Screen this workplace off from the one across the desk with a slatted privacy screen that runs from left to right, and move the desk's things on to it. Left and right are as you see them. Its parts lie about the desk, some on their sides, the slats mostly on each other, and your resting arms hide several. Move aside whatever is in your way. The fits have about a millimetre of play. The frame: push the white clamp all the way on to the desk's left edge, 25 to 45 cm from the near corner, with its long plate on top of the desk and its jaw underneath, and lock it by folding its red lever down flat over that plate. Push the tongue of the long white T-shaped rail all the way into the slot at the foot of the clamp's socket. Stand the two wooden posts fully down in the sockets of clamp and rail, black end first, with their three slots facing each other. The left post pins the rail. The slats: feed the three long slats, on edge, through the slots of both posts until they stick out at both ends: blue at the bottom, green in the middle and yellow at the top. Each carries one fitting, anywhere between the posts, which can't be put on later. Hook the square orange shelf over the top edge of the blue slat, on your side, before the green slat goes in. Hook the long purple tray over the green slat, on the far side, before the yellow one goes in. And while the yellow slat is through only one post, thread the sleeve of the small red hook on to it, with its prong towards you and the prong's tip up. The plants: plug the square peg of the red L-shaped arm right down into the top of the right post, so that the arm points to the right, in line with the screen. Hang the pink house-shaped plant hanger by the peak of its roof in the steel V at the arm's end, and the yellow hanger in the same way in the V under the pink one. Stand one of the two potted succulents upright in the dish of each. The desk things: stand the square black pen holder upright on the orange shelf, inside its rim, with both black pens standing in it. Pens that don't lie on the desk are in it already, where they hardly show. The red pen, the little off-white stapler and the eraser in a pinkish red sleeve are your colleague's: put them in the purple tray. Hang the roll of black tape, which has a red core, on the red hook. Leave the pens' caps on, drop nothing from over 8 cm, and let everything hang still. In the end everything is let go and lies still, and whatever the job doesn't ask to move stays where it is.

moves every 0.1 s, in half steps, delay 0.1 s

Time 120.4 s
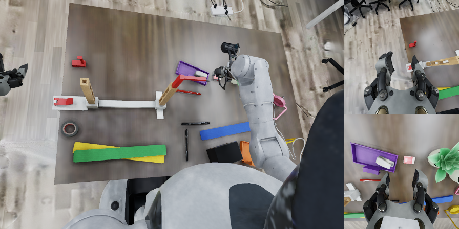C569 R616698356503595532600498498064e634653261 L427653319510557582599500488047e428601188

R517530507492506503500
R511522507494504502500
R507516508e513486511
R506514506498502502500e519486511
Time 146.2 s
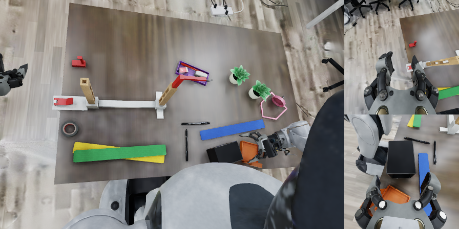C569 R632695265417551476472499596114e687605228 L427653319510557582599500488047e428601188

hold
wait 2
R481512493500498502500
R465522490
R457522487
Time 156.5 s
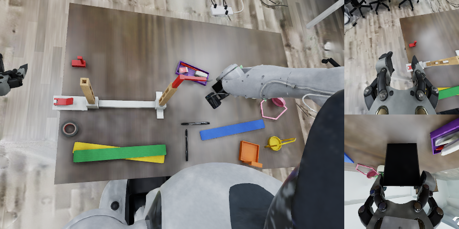C569 R622696341540586532436502577098e625576287 L427653319510557582599500488047e428601188

R502504498498500500519
hold
hold
hold
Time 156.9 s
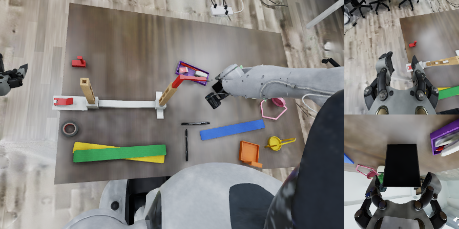C569 R622697341540586531436502577117e625576287 L427653319510557582599500488047e428601188

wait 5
R496490496
R489480493
R483466489
R481460487
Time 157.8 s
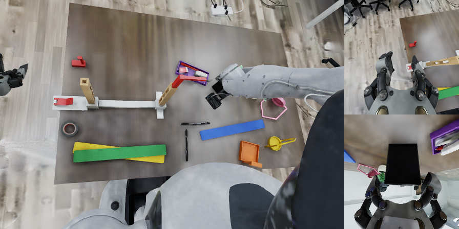C569 R621694339540586530436503577117e626573286 L427653319510557582599500488047e428601188

R498454474502506504500
R517450461500514506500
R532464448500520506500
R538480443500522506500
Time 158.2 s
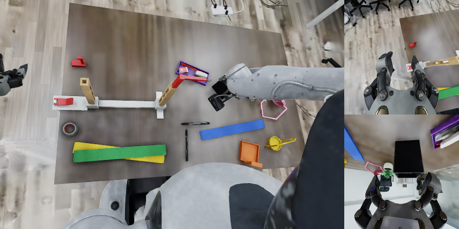C569 R624685331540588527444500583117e631565282 L427653319510557582599500488047e428601188

R538492437498522506500
R538496439500524506500e553490478
R540502437501526508500e556494476
R534506440499524508500
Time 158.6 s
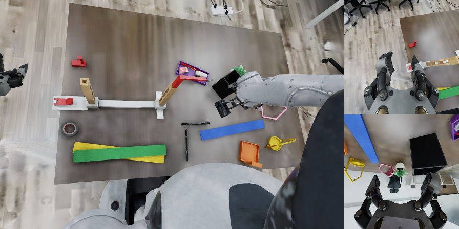C569 R632685318540590520459498591117e639562278 L427653319510557582599500488047e428601188

R536506439498522506500
R536508437499524508500
R536510441499524508500
R536512443499524508460
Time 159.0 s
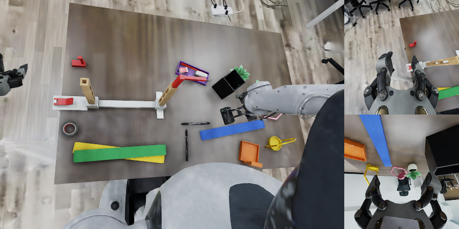C569 R638687308538591514472497596117e647562274 L427653319510557582599500488047e428601188

R536516437499524508460
R534516440498524506460e554514470
R532518440496524506460e556518470
R532524440499526510460
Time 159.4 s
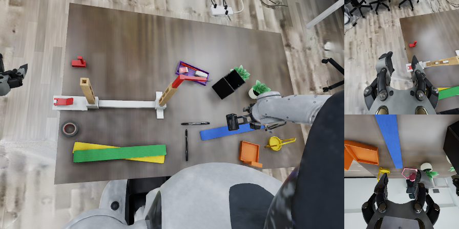C569 R646691296535593506490497599052e657564268 L427653319510557582599500488047e428601188

R532524442499524508460
R530526442497522508473
R528530444497522508487
R528528448499522508500
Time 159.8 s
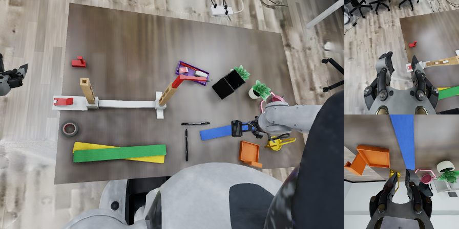C569 R652696285530595499506499600018e665567263 L427653319510557582599500488047e428601188

R518518467498514504500
R510520477498510504500
R509524481500510504500e521524488
R511526479498508502500e521524488
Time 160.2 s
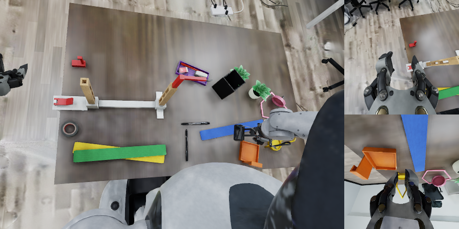C569 R654700281528596497513500599018e668570260 L427653319510557582599500488047e428601188

R509522481498508502500
R507516487500506502500
R505512490
R503512490500504502500
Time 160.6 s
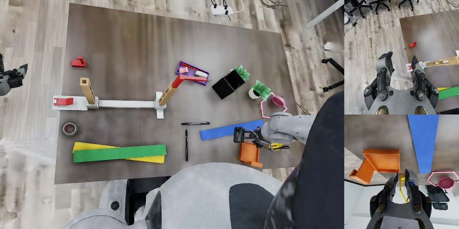C569 R656704278527596495516500599018e671573259 L427653319510557582599500488047e428601188

R503512490
R505512492500506500500
R505510492
R502506496
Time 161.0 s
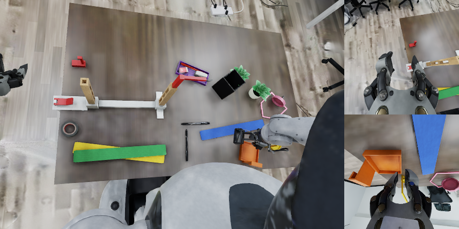C569 R657706276526596494519501598018e672575259 L427653319510557582599500488047e428601188

hold
hold
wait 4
R506520498
R510540495
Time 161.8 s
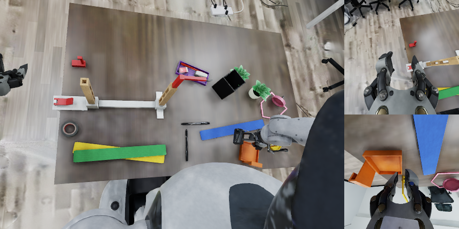C569 R657707276526596495519500598018e672577260 L427653319510557582599500488047e428601188

R509544491
R507540491
R506526496
R502514496
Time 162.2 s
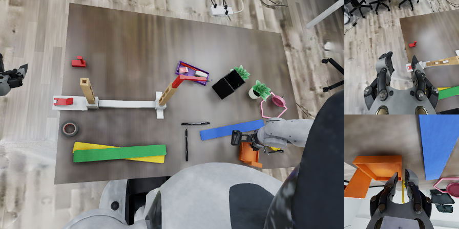C569 R659715275527596494519500598018e672581262 L427653319510557582599500488047e428601188

R500504500498500502482
R498502500498500502482
R500502502500500500492
hold
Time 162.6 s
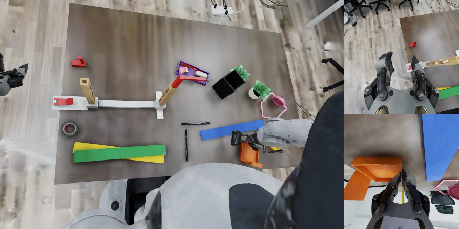C569 R659715275526596494519501598003e672582262 L427653319510557582599500488047e428601188

hold
hold
R498488498
R498474498
R498452500e514466465
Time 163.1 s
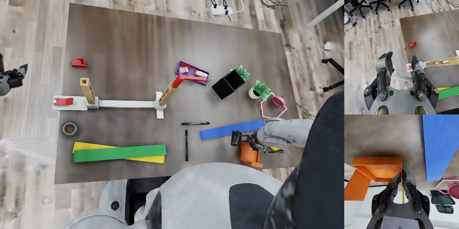C569 R659713275526596494519501598003e672580260 L427653319510557582599500488047e428601188

R500438502e515456457
R496460504
R498486504
hold
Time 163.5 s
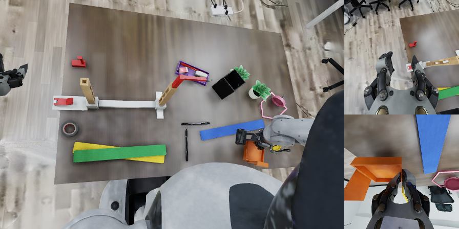C569 R659705275526596494519501598003e674575256 L427653319510557582599500488047e428601188

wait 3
R493500511500484502498
R488500523500468502498
R484500531500460500498
R484500531500460498498
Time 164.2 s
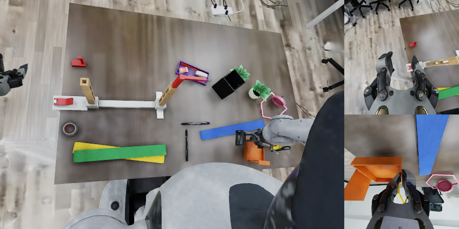C569 R657705280526596500497501600003e672574258 L427653319510557582599500488047e428601188

R486500529500460500498
R486502529500460500498e489498515
R486500531500460498498
R484502531500462500498
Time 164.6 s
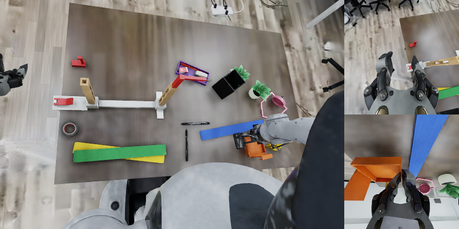C569 R655705285526596507472501596003e669573262 L427653319510557582599500488047e428601188

R486500533500462500498
R488500531500460500498
R486500533500460500498
R488502531500460498498
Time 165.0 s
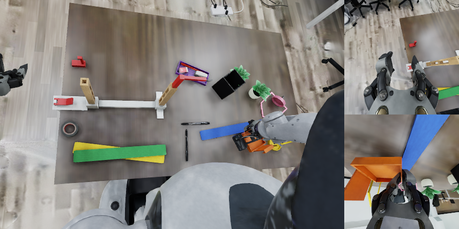C569 R651705291522597514446500584003e666572265 L427653319510557582599500488047e428601188

R488502531500460498498
R488500529500460498498e489498511
R490500531500462498498e491498509
R486500531500462500498
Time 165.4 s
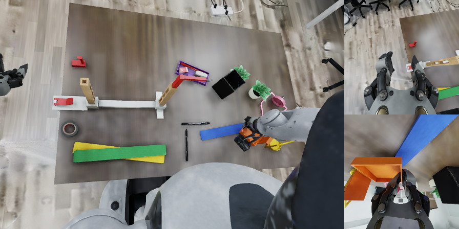C569 R649706297518596520424501565003e662571268 L427653319510557582599500488047e428601188

R486500533500460500498
R488500531500462498498
R490502531500462498498
R488502531500460500498
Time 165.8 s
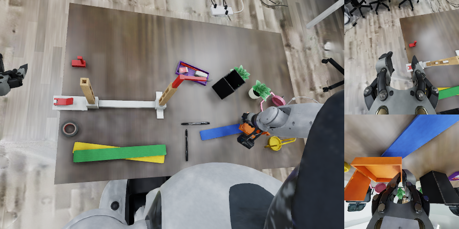C569 R645706304510596525407500538003e657570271 L427653319510557582599500488047e428601188

R490502531500460498498
R490500531500460498498
R488500531500460498498
R490500531500462498498
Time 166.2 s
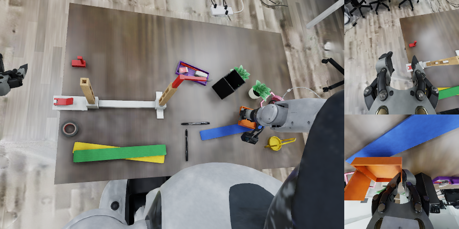C569 R643706309504596527401500513003e653569274 L427653319510557582599500488047e428601188

R488502531500462498498e485504511
R490502531500460498498e485504511
R486502533502460500498
R488500533502462498498
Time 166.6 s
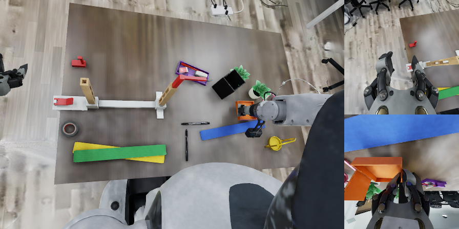C569 R640706315496596527401500484003e650570277 L427653319510557582599500488047e428601188

R490506529500464498498
R490508529500462498498
R497518516500478498498
R500524506
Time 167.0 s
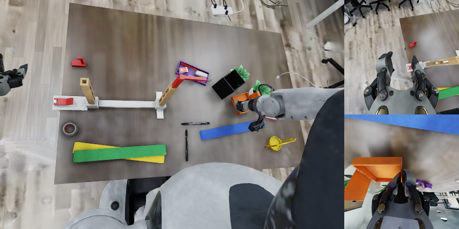C569 R639708320491596526407501462003e646572279 L427653319510557582599500488047e428601188

R498526500
R498520502
R500516502
R498512502
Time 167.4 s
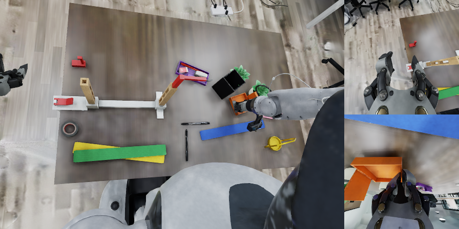C569 R639712320491596525408501462003e646576281 L427653319510557582599500488047e428601188

R498512502
R498512502
R500514502
R500508502
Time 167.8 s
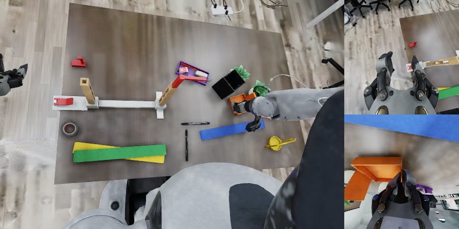C569 R639715320491596525408501462003e646578282 L427653319510557582599500488047e428601188

hold
hold
hold
R498500502500500500514
R498500502500500500514
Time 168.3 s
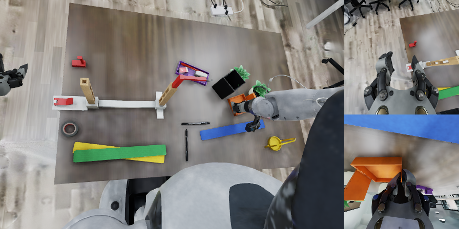C569 R638715320491596526408501462009e646578282 L427653319510557582599500488047e428601188

R500500500500500500511
hold
hold
hold
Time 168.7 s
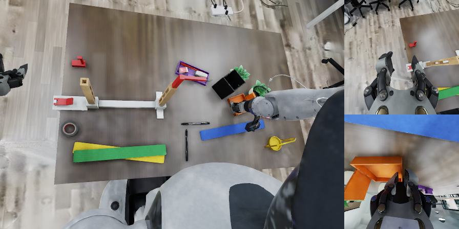C569 R638715320491596526408501462015e646577281 L427653319510557582599500488047e428601188

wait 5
R502476494
R503452486
R491458481498518502500
R476476474494534502500
R464490468492538505500
